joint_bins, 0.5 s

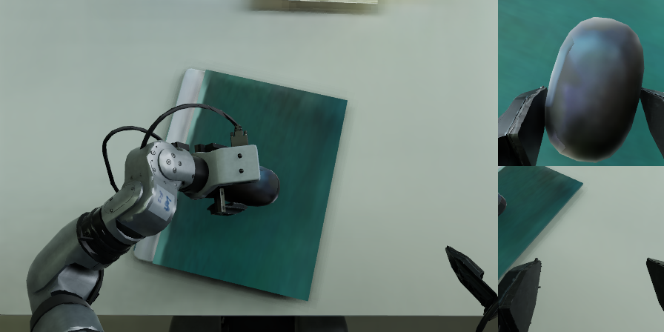R joints 21 -39 -69 -47 28 74 74, 165 -274 182, 72 36 -60, 39 -92 -9, 80. L joints -47 41 -37 -22 -1 64 -65, 254 27 65, 4 -57 -82, -99 -11 3, 68. Camera 144 10 702, 21 0 -98, 1 -100 0

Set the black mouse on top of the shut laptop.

128 128 128 128 128 128 128 255 125 121 121 138 130 119 129 198
